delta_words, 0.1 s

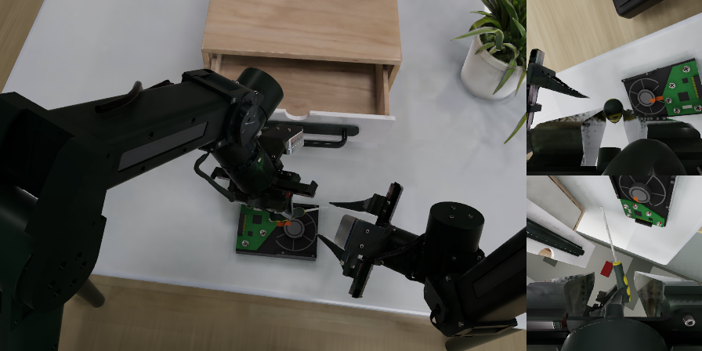R 110 651 245, -77 38 52, -36 42 -83, 49. L 36 633 253, 44 87 -22, -77 49 41, 19. Camera 817, 1 90 44, 100 -1 0

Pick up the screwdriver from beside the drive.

R left 10 up 1 near 2 tipaway 4 ccw 11 tipright 1 open 1 L right 13 up 3 near 6 tipnear 6 close 19
